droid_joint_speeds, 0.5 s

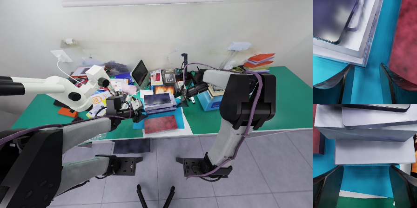R joints -1 124 89 -71 -56 -109, 364 -113 56, -13 83 -55, 99 17 1, 67. L joints -2 86 25 16 55 39, 283 90 46, 37 -84 -39, -91 -41 1, 38. Camera 56 2 562, 50 3 -87, 1 -100 -3

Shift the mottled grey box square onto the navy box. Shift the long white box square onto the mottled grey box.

[-0.13, -0.09, 0.19, -0.24, 0.15, 0.02, 0.08, 0.27, -0.29, 0.23, -1.20, 0.10, 0.67, 0.57]
